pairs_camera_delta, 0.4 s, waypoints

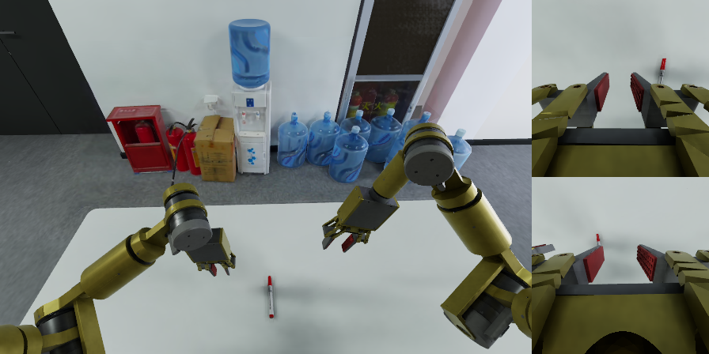R 184 180 669, -27 70 66, 96 19 19, 48. L -128 267 723, 8 66 75, 100 -8 -3, 31. Base. Camera 827, 0 -73 -68

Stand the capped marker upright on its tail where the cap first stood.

R: rotation rx=+0.1 ry=+0.1 rz=+0.0 grip=+2 | L: position x=-34 y=-22 z=-12 rotation rx=+0.3 ry=+0.3 rz=+0.0 grip=+1 | base forward=+0 left=-1 turn_left=+0.0
